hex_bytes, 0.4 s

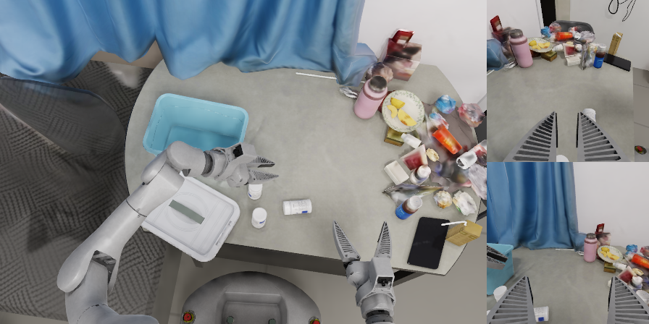R 317 1079 294, 2 34 94, 100 1 -3, 119. L 100 1156 476, 74 64 19, 24 0 -97, 31. Camera 1375, 2 92 40, 100 -2 0

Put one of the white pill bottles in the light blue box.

80080080080080080002C7B98238B47E874583FAC4
